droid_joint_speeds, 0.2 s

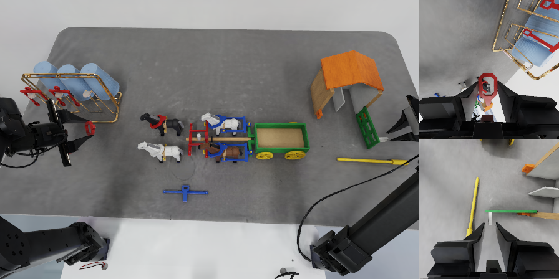R joints -41 134 122 -91 -18 -140, 331 -534 80, 1 37 -93, 99 9 5, 23. L joints 32 79 54 -46 41 -73, 303 346 134, 54 -43 -72, 84 25 47, 38. Camera 3 -16 717, 43 3 -90, 3 -100 -2

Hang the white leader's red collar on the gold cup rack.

[0.00, 0.00, 0.00, 0.00, 0.00, 0.00, 0.75, 0.21, -0.21, -0.39, 0.93, -0.08, -0.20, 0.71]
